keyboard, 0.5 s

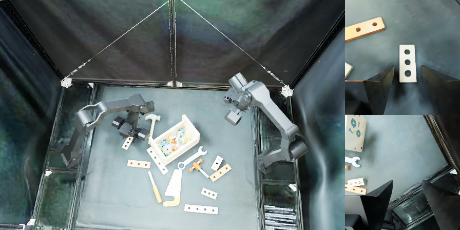R 260 1181 506, -8 99 12, 62 -5 78, 53. L -255 1357 431, -24 83 -50, -89 1 45, 48. Camera 1373, -3 92 38, 100 3 0

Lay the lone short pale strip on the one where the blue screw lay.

L> x21
